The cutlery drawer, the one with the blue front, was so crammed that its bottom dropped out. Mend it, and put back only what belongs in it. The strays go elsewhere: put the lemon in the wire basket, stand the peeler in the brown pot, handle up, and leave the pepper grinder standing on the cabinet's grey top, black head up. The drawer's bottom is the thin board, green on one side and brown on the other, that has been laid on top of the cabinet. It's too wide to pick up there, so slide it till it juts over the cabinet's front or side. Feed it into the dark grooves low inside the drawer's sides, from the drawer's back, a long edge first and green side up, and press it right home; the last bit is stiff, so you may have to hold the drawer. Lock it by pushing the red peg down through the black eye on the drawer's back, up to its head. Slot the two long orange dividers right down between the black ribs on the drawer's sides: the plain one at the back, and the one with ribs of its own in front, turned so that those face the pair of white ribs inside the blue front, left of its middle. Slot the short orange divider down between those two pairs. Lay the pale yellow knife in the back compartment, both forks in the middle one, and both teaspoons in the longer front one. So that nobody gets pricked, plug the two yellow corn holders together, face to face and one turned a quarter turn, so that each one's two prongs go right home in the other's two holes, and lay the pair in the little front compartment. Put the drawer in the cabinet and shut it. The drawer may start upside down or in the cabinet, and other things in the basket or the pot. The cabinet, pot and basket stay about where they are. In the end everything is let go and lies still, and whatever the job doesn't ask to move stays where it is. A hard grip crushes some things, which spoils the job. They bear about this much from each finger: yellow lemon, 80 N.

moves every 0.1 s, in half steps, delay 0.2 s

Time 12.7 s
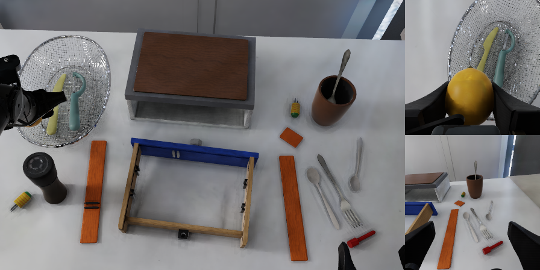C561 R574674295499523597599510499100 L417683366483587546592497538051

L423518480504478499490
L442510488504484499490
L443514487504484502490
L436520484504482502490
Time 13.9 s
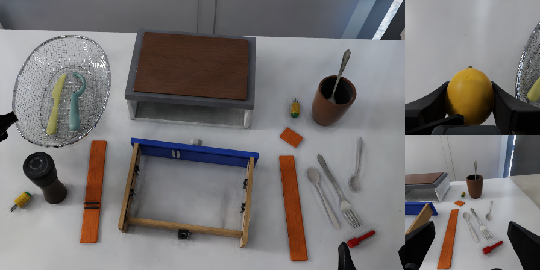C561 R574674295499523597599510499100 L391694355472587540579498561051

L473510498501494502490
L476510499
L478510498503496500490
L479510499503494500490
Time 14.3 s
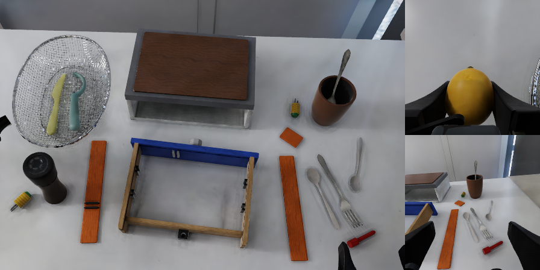C561 R574674295499523597599510499100 L388696354470588538577498564051

L479508499
L484506500
L488502502
L491500505
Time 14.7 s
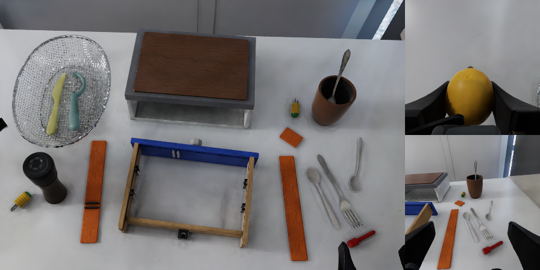C561 R574674295499523597599510499100 L385698353470588538575498566051

L491500505
L491500505
L491498505
L491498505
L491498505
L491498505
L494498505
L494498505
L495498504
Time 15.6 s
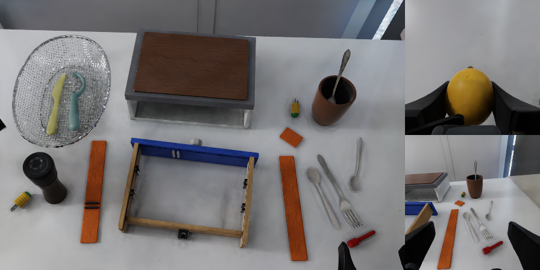C561 R574674295499523597599510499100 L385698353469587538575498566051

L497498503
L497498503
L498498504
L498498504
L497500503
L498498504
L498498504
L497498503
L497498503
L497498503
L497498503
L497498503
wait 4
L493500513
L487500526
L485512530
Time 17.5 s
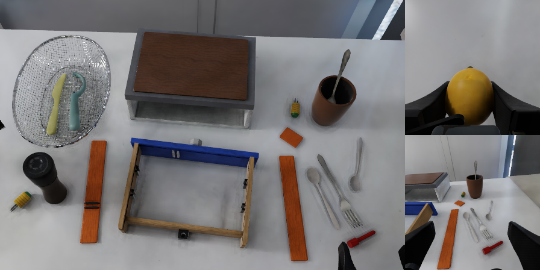C561 R574674295499523597599510499100 L384698353469587538575497566051

L487524528
L493540516
L496548511
L499542506
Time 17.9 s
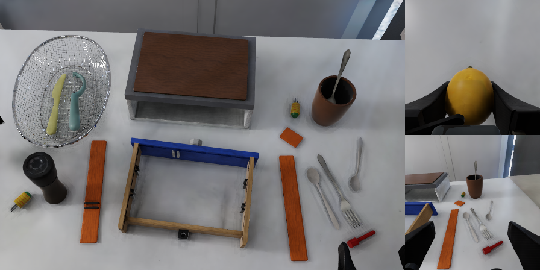C561 R574674295499523597599510499100 L382701358469587538575498566051

L501536502
L502526496
L502520496
L503512495
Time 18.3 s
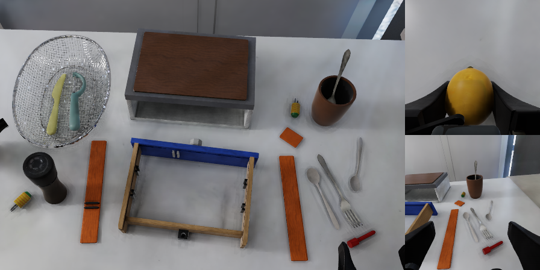C561 R574674295499523597599510499100 L381708359469587539575498566051

L503506495
L503504495
L503504495
L503504495499498498522
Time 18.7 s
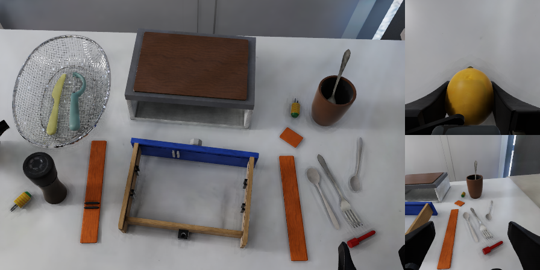C561 R574674295499523597599510499100 L381709359469587539575498566051

L503504495499498498522
L503504495499498498513
L503504495
L503504495
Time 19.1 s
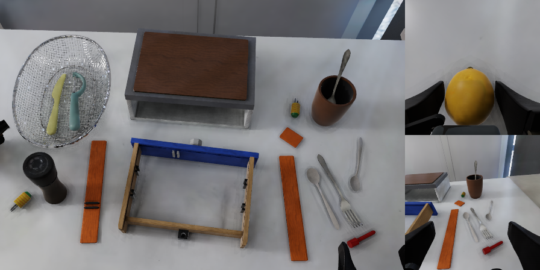C561 R574674295499523597599510499100 L381709359469587539575497566071

L503504495
L507490489
L510476487
L517444479
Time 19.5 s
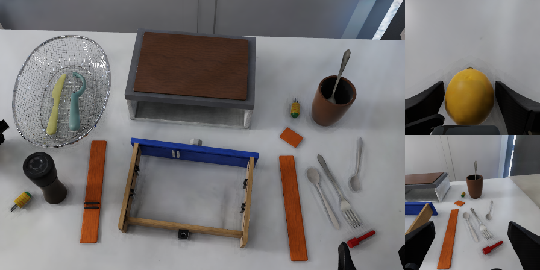C561 R574674295499523597599510499100 L381709359469587539575497566071

L522418470
L531404468496502501500
L538404467494504499500
L556428483491516502500
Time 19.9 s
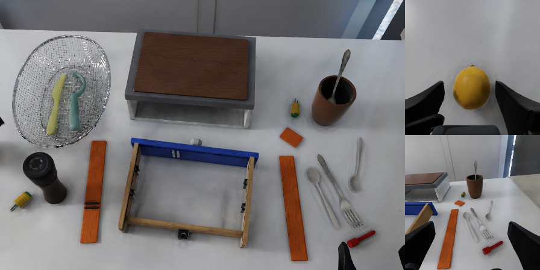C561 R574674295499523597599510499100 L382699357468586540574497567071

L570448501490526503500
L584470515488534507500
L590482520486538508500
L569490516491530508500
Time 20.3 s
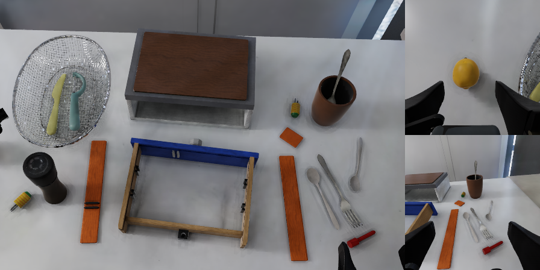C561 R574674295499523597599510499100 L391688354470587539580501560071

L567490513491530508500
L572492514489534509500
L560490511492530509500
L566492509490532510500
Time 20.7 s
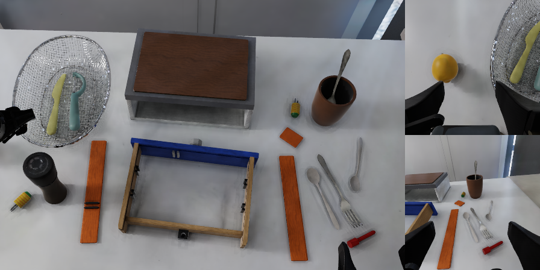C561 R574674295499523597599510499100 L403687357474588539589506545071

L575494507489534512500
L562494504490528510500
L567494503490532510493
L571498499489536512493
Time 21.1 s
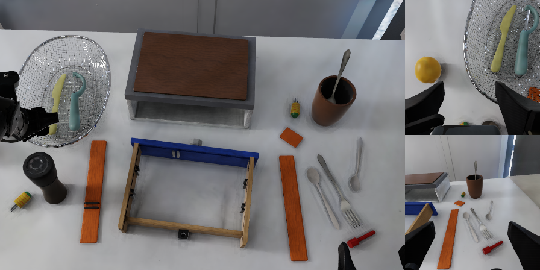C561 R574674295499523597599510499100 L415687358477589539595512528071

L558498499490530510486
L566498496489532512486
L572500494487534513486
L559502494489528509486
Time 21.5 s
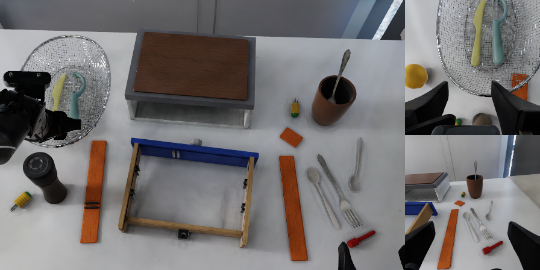C561 R574674295499523597599510499100 L425686358479590539598518511056

L564504490489530512486
L570506485487534513487
L557504488489528512492
L562504484489532512500
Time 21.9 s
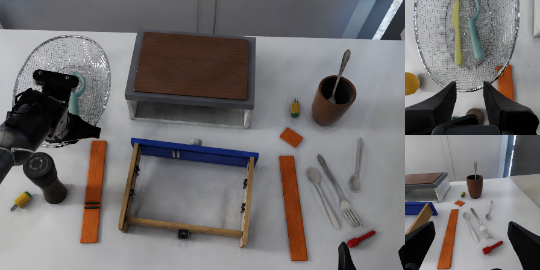C561 R574674295499523597599510499100 L435686357481591538597523494035

L566506480487534513500
L553506483489528512500
L558506479489530512500
L564508474488534514500
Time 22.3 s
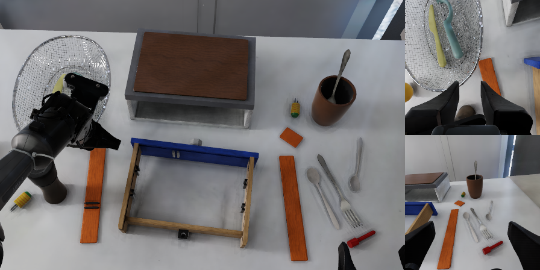C561 R574674295499523597599510499100 L446687354483592537593527475030

L552506479489528512500
L556508473488532514500
L562508468487536516500
L573510460485542517500
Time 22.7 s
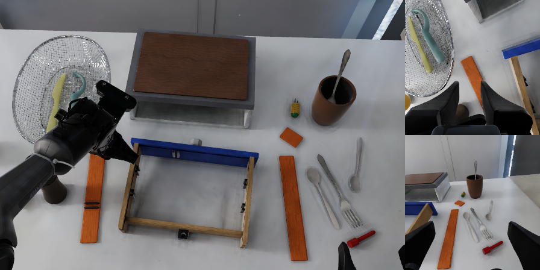C561 R574674295499523597599510499100 L455688351484592535586530459030

L576512454487544518500
L572512450485544520500
L568512448485544520500
L566512445486544521500
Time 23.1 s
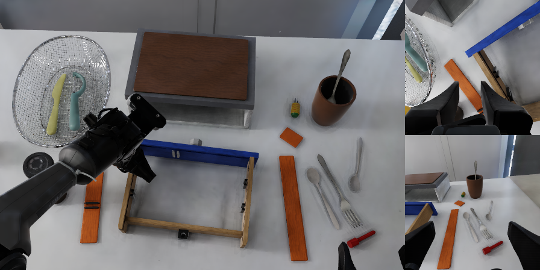C561 R574674295499523597599510499100 L467690344484593533572533439030

L562512443486544521500
L559514440486544521500
L556514439486544521500
L552514437488544523500
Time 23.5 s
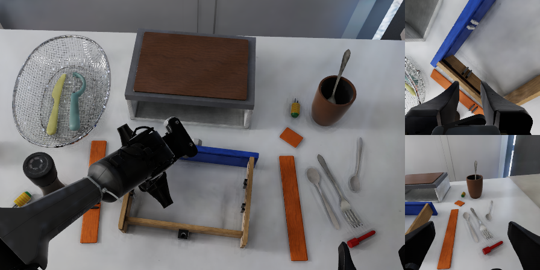C561 R574674295499523597599510499100 L478691335484594530552534422030

L548512436488544523500
L542512438488542523500
L536512443489538522500
L526508453491530518500
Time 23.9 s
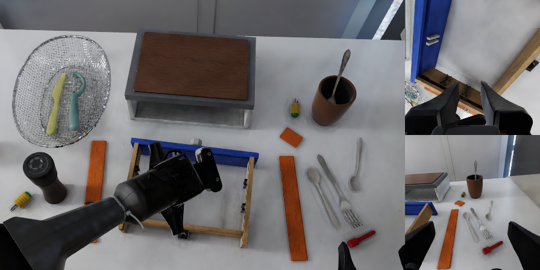C561 R574674295499523597599510499100 L486694325481594529527533410030

L520508461493524516500
L515506467494520515500
L510506471494518512500
L508504475494516512500
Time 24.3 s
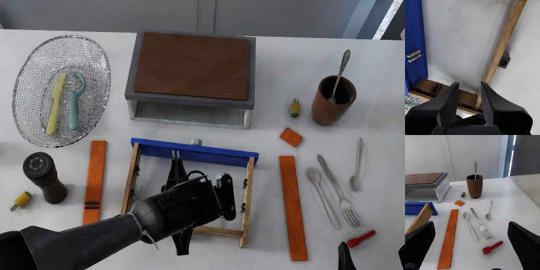C561 R574674295499523597599510499100 L491695317479594528509531405030

L507502479496514511500
L503504482496510511500
L503504482496510508500
L503504482496510508500
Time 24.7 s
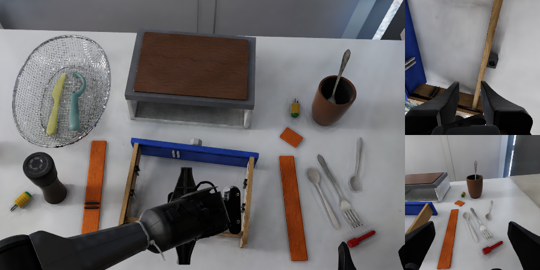C561 R574674295499523597599510499100 L493696314477593528501529404030

L503502482496510511500
L500502484496508508500
L498502491496506508500
L496502495498504507500
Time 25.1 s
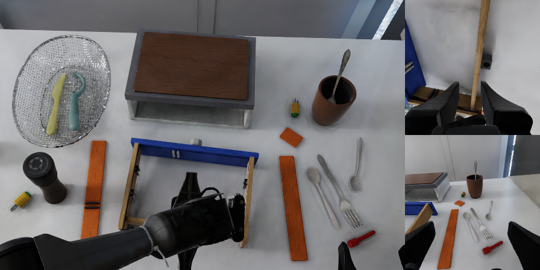C561 R574674295499523597599510499100 L494696312477593528496528404030

L496500495
L496500495
L496500495
L497500497
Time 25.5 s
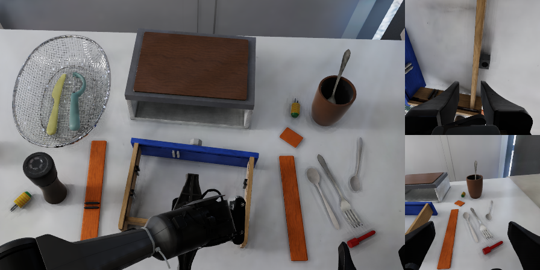C561 R574674295499523597599510499100 L494696312476593528495527404030

L497500497
hold
hold
hold
hold
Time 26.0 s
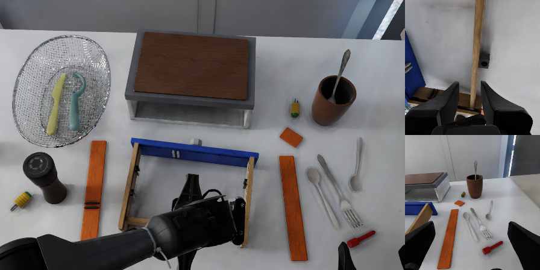C561 R574674295499523597599510499100 L494696311475593528494527404030

hold
hold
hold
L496508501498500501500
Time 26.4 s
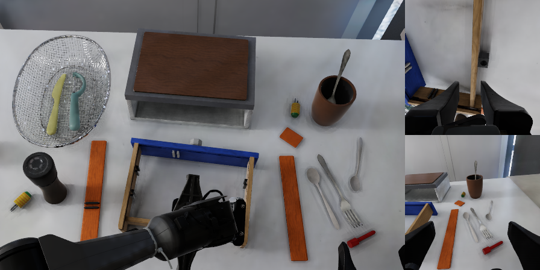C561 R574674295499523597599510499100 L494696311474593527493527404030

L493516503495500504500
L481536508489500512500
L470554511484498518500
L463562514481496521500
L460564511479496519500
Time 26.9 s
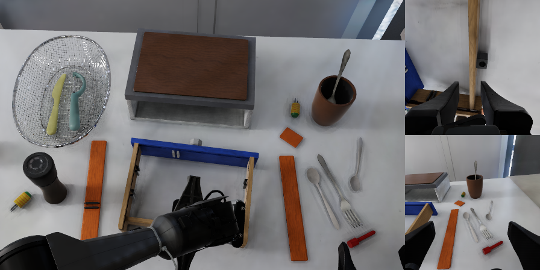C561 R574674295499523597599510499100 L493700312471592525490523403030

L469552509484496513500
L477542506491498508500
L485526504
L493518503
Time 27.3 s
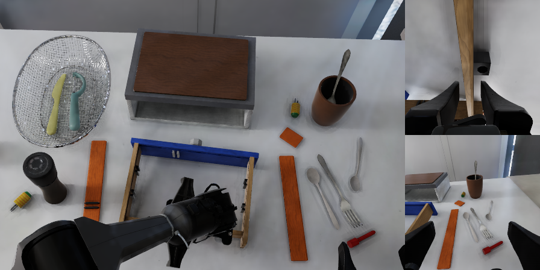C561 R574674295499523597599510499100 L487709313460590517489513402030

L494512502
L493510501
L493508501499498498469
L493508501499498498469
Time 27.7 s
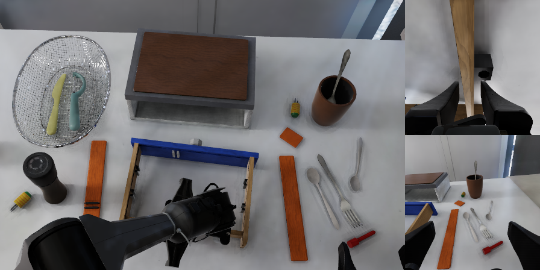C561 R574674295499523597599510499100 L486711314460590516489512401030

L493508501499498498485
L494508499499498498492
L494508499499498498492
L494508499499498498492
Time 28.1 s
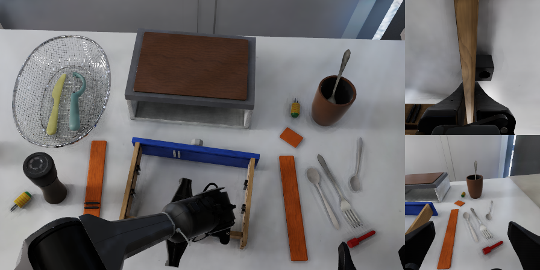C561 R574674295499523597599510499100 L486711314460590516489512401009

L494494499502498496492
L494480499505498493492
L494452499512498486492
L497424503518498481492
L505424509519496479492
R501486504503500495460 L510416515522496477492
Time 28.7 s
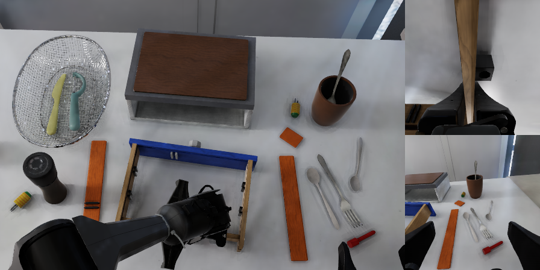C561 R574674295499523597599510499100 L484709312461591516489513401009

R503472507508500491460 L508410517527498476492
R503472507508500491460 L507428515522498480492
R501444514514498486463 L511438527524500478492
R501420520519498479476 L512448537527502476492
